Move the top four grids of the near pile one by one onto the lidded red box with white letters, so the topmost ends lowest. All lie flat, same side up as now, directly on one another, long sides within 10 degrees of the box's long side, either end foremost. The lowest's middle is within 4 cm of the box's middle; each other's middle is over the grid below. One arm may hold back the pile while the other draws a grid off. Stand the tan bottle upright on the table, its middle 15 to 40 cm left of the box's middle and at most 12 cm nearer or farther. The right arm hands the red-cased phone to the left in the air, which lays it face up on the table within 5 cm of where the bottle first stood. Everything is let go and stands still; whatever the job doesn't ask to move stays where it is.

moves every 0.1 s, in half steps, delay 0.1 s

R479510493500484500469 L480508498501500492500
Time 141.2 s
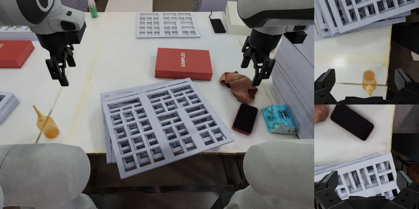C548 R572603371502600496506496400085e575516255 L431602369499600500505500400085e435517250

R459520487500468500469 L462518496500500484500
R446530484500464500474 L446526494501500478500
R449528484502464502483 L450526496501502478500
R451526484502462502493 L454522499503502478500
R448526484500462502500 L450522498501500478500
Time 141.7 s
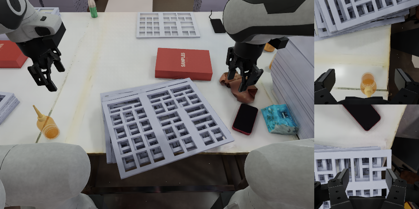C548 R561609367502600497535496406054e579517255 L420607367514599500504499400085e433516252

R448528484500462502500 L448522498501500478500
R449528486500462502500 L450522498501502478500
R449528486500464502500 L452522498501502478500
R448528484500464502500 L450522496501500478500
R447526486500462502500 L452524498501500478500
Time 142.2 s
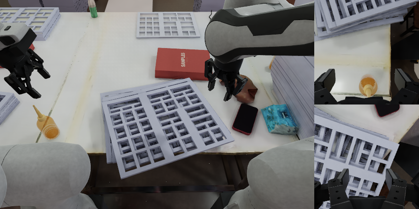C548 R548616363502600498566497425054e583516256 L407613366534594501504500400085e428514260

R449528486500462500500 L452524498500502480500
R447528486500462502500 L454526499501502478500
R447528486500462502500 L454526499501502478500
R449528486500464502500 L454530499501502478500
R449528486502464502500 L456532499501502478500
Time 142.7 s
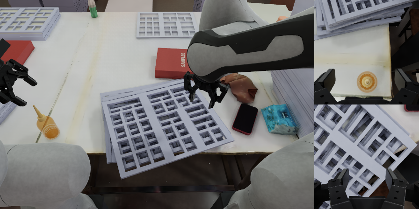C548 R535622359502600498588498453054e586514263 L394620364551586501503500400085e422511275

R448528484500462502500 L460534501501500478500
R449528484500462502500 L460538499501500478500
R447526486500464500500 L464540500501502478500
R447526486500464502500 L464542502501502478500
R448526484500462502500 L467544504501500478500
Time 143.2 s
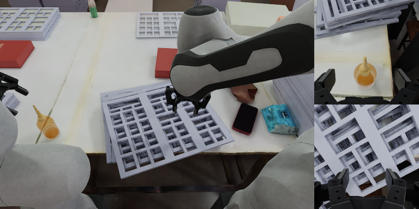C548 R521629355501600500599499487054e584512271 L384630363567574501503499400085e418512300

R449526486500462502500 L470546501501500478500
R471516493500480500500 L484526500501500488500
R472514495500482500500 L487522505501502490500
R472514495500476500500 L489520505501500488500
R465520490500478500500 L482534498502500484500
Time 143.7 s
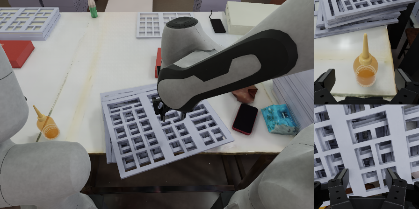C548 R512634352501600500599499514054e581510278 L379638363577564501502499400085e414520322

R480512496500488500500 L490526501501500490500
R486506498500490500500 L495510506
R486506496500488500500 L493506505
R483510494500488500500 L492516499500500498500
R484508496500490500500 L494518501
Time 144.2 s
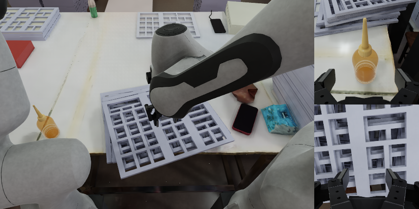C548 R506637350501600500596499527054e577509282 L376644363580560502502500400085e409526330

R488506497500490500500 L496514504500500496500
R486506496500490500500 L496510502
R486508496500490500500 L494514499
R490506499 L494510501500500498500
R496502502 L498506504
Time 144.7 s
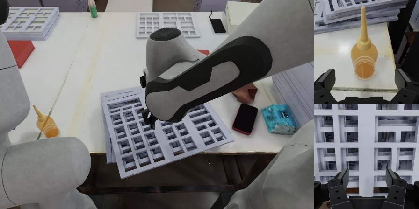C548 R503639349500600500594500535054e575509285 L375647362581558502503500400085e407529333

hold
hold
hold
R500526502 L520514502
R500552502 L538528502
R500572502 L552540502
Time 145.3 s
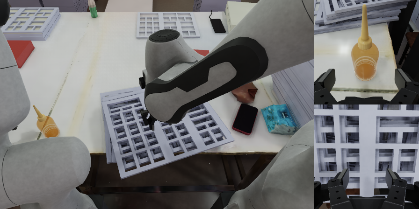C548 R503641349500600500594500535054e573509287 L377649363582557502502500400085e407530334

R498568502500502500500 L552538504
R498552502 L548534504
R500544502 L548536502
R500524502502500500460 L544532501
R500510500500500500460 L538526502
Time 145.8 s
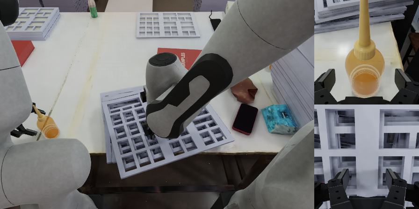C548 R503656350501600499594500535053e563510298 L390659363582557502502499400085e410530336

R500498498500500500460 L520514502500500500460
R500498498500500500468 L508506501500500500460
R500498498500500500477 L500502500500500500460
R500500498500500500482 L500502500500500500461
R502486500500500500482 L500502500500500500470
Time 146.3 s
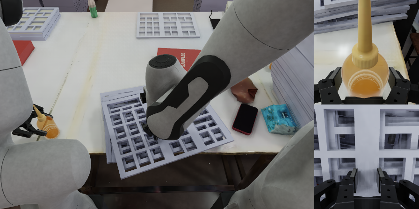C548 R503657350501600500594500535027e562510298 L394661364582557501502499400061e411530336

R502472500500502500482 L500502500500500500477
R502460504 L500484500500500500477
R503458508 L500464502500500500477
R501478506 L498458504
R500494504 L498468504
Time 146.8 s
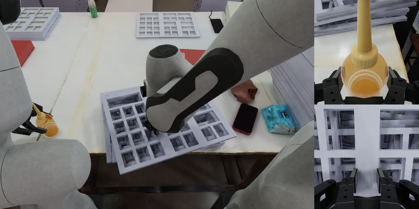C548 R503649351501600500594499534027e567509293 L394657364582557502502500400057e412529334

R498504498 L500486504
R498502500 L502488504
L497484506
L498482504
L498482504
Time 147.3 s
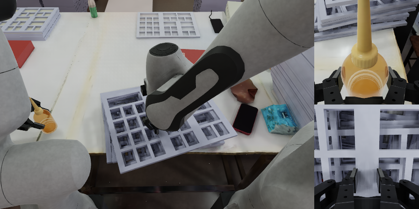C548 R503649351501600500594499534027e567509293 L393653366582557502502500400057e412526332

L500488502
L500492500
hold
hold
hold
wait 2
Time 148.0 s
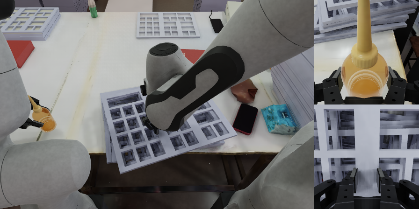C548 R503649351501600500594500534027e567509293 L393652366582557502502500400057e413525331

hold
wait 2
R505500527 L511502523500498500490
R510500552500504500490 L521502549500496500490
R514502572500508500490 L528504568500494502490
R514504568500508500490 L526506567500494502490
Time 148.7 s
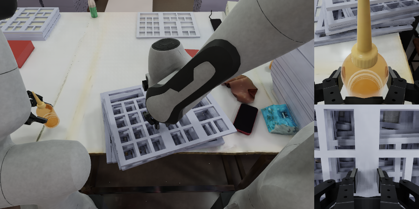C548 R505649358500600500595500532027e566509296 L396651372582557503504499400057e414525331

R511502564500506498490 L525506561502494500490
R513500566500506498490 L525506563500494500490
R514500568500506498490 L525506565500492500490
R514500568500506500490 L527506565500494500490
R514502566500506498490 L527508562500494500490
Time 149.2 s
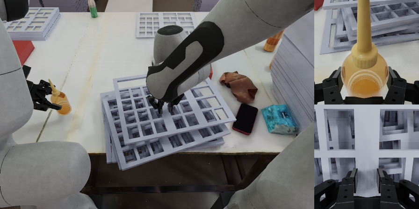C548 R508649375500600500597500525027e562511305 L404652389581558508510499400057e417527334

R513502566498506498490 L527506564500494500490
R513502566498506498490 L529506566500492500490
R512500568500508500490 L529506564500492500490
R513500566500508500490 L531506562500494500490
R513502566500506500490 L533506562500494500490
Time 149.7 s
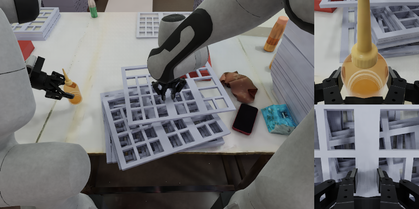C548 R511649393500600501598500519027e559514314 L411652404581557512515499401057e419529338

R511502566498506500490 L531506562500494500490
R513500566498506500490 L531506560502494500490
R513500566498506500490 L533506560502494500490
R513500566500508500490 L535506562500492500490
R511502566500508498490 L535506560500492500490
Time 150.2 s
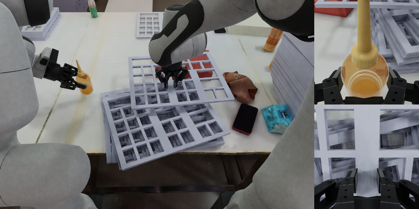C548 R515649410500600501599500512027e556518323 L421653420580557516520500402057e423532342

R511502566498506498490 L533506560500494500490
R511500566498506500490 L536506558500494500490
R514500568500508500490 L535506560500494500490
R514500566500508500490 L537506561500492500490
R511502566498506500490 L537506559500492500490
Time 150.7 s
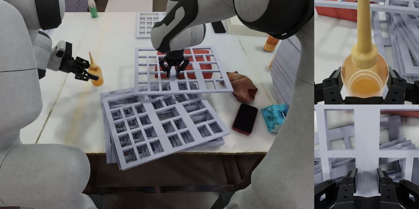C548 R518649427500600501600500506027e554525333 L430653435579557520525499403057e426536346

R510502568498506500490 L537506559500492500490
R512500568498508500490 L540506557500494500490
R513500566498508500490 L539506559500494500490
R511500566500508500490 L537506559500494500490
R511502562500506500490 L534506554500494500490
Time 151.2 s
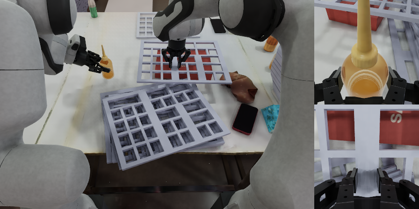C548 R521649445500600501600500499027e553533343 L441654449578558525531499405057e430540350

R510502550498506500490 L529504546500494500490
R506500539 L522504537
R501498522 L512504519
R502500518500502500490 L508504517500496500490
R506502519 L508504519
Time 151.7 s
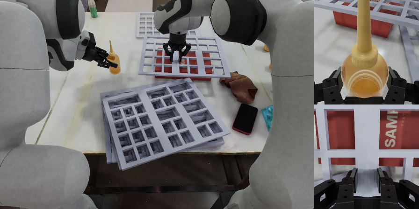C548 R523650455500600501600500496027e552540350 L447654458577558527533499406057e432544353

R507500523 L514502522
R506502517 L512506518
R502500514498502500490 L506506515500496500490
R503500512 L506504515
R504500515 L510502515
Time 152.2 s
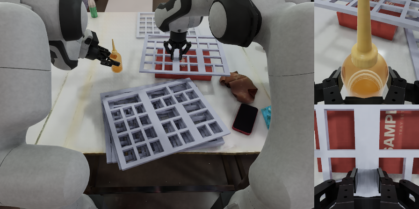C548 R524650460500600501600500495027e552543352 L450655461576558528535499406057e433545354

R504500515 L510502515
R501500508 L503504510
L499504506
L498504502
hold
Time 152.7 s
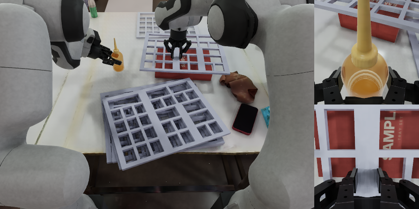C548 R524650462500600501600500494027e552545354 L451655463576558529536499407057e434546355

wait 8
R502518502500502500490 L500520500
R504534504 L500536500
R504532504 L500534500
R501526506502500500490 L500518502
R500516504 L500506502
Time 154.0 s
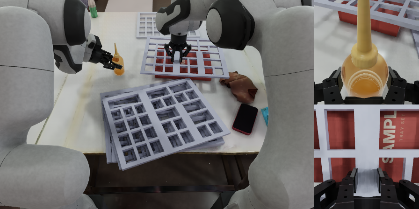C548 R525655462501600500600499493027e552547355 L451661463576558529536499407057e433550357

R502522504 L500512500
R502524504502502500490 L500516500
R502512504 L500508502
R500506502 L500500502502500500528
R500510500 L500498500502500500528
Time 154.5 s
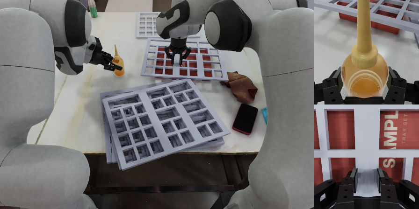C548 R525659463501600501600500492027e552549356 L451663464576558529536499407057e433551358

R500516500 L500500498500498500528
R500516500 L500502496500500500520
R500510500500500500528 L500502496500500500512
R500506500500500500528
R500504502502500500527
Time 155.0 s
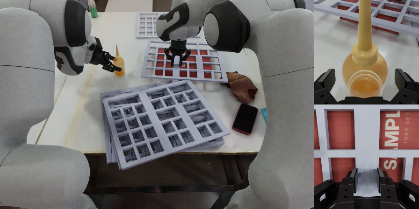C548 R525662463501600501600499492031e552550357 L451663463576558530536500407085e433551358

R500502502502500500518
R500502500500500500509
hold
hold
hold
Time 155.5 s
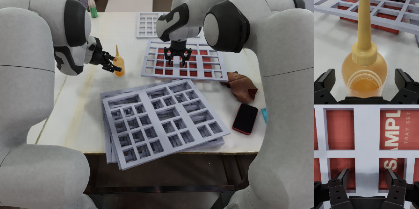C548 R525662463501600501600499492054e552550357 L451663463576558530536500407085e433551358

hold
R500494502500500500460
R500488502500500500460
R500490500500500500460
R500496496500500500468
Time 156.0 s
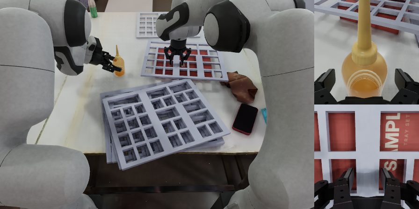C548 R525661463500600501600500492036e552550357 L451663463576558530536500407085e433551358

R500502496500500500478
R500502498500500500482
R502498502500500500482
R501494508500500500482
R502496516
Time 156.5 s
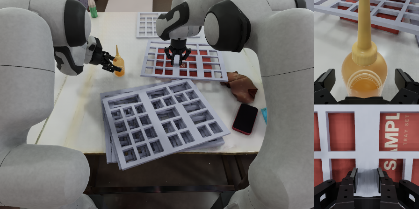C548 R525661464500600502600500492027e552550357 L451663463576558530536500407085e433551358

R502498520
R502502518502498498490
R500504514
R501506512506500499490
R500508514506500499490
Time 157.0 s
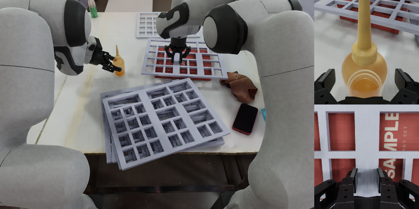C548 R525661468501600503600499493027e552553359 L451663463576558530536500407085e433551358

R501506510
R500504504502500500528
R500502504502500500528
R502502502500500500527
R502500500500500500518
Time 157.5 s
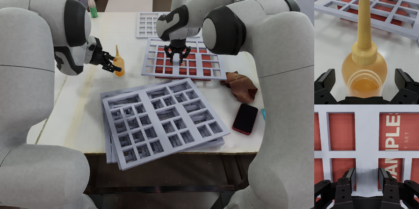C548 R525662469501600506600500493040e552554359 L451663463576558530536500407085e433551358

R500500500500500500509
hold
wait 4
R509474491 L481484494
R518450484 L461470485
R534444466500504500531 L448456476
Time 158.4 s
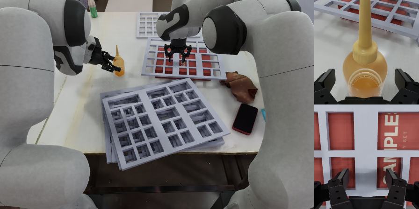C548 R526660469501600506600500492054e552552358 L449662463576558530536500407085e432550357

R543460455498506500531 L451458472
R548486449498508500527 L464464464
R546488453500508500518 L473464459
R546486451500508500509 L480462447
R546488449500508502500 L484462444
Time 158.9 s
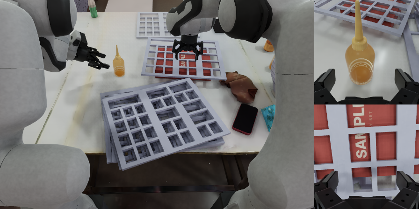C548 R538651458501600505599499486085e557538349 L438652454576558530536500407085e429540350

R548496449500508502500 L495468439
R548500451500508500500 L501470438
R548500451500508500500 L505474438
R546500451500508500500 L505474438
R548502449500508500500 L509474439
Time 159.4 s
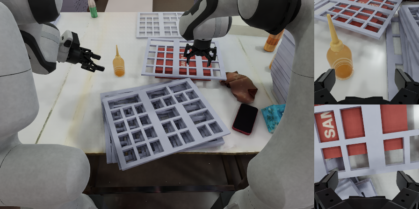C548 R551650445501600504598500478085e562528341 L437644439576557530536500407085e428529339

R548502449500508500500 L509474437
R546500451500508502500 L504486462
R546500451500508502500 L499496488
R548502451500508500500 L499504506
R546502451500508500500 L502502504
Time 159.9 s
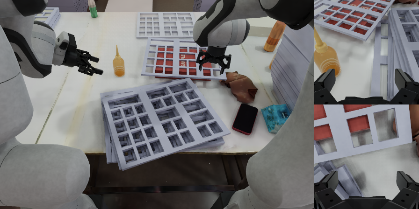C548 R563651432501600502596500471085e567522333 L438640429576558530536500407085e428522331

R546502451500506500500
R548500451500506500500
R550500451500508500500
R548500451500508500500
R548502451500508500500
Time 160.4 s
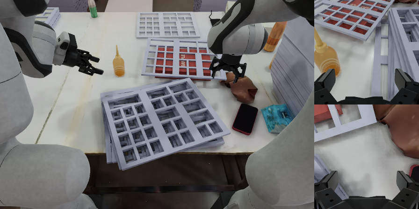C548 R576651419500600502593500463085e571517326 L438640430576558530536500407085e428523331

R548502451500506500500
R548504453498506500500
R548504453498508500500
R548508453500508500500
R548512451500506500500
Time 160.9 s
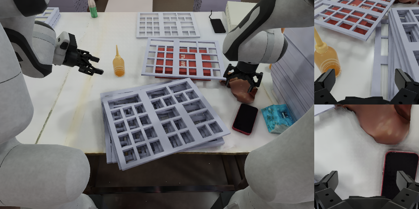C548 R589652406500600500590500456085e575514319 L438640430576558530536500407085e428523331

R528508471
R520510480500502498500
R520514482500504498500
R528520471500506500500
R520512484
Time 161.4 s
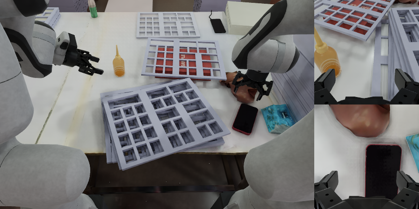C548 R597656398500600500587500452085e577513316 L438640430576558530536500407085e428523331

R509510493
R507512493
R511516489
R511512491
R509508495
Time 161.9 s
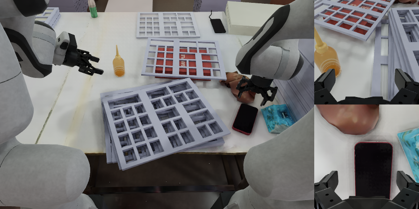C548 R600659394500600500587500451085e578514317 L438640430576558530536500407085e428523331

R507508495
R509510493
R509510493500502498500
R504506498
hold
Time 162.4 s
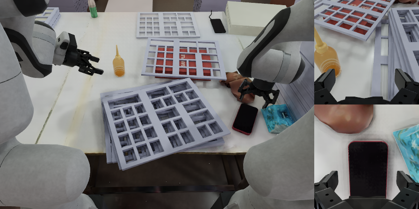C548 R602661393500600500587500450085e579514318 L438640430576558530536500407085e428523331

hold
hold
hold
R502524502
R504546502
R504562502
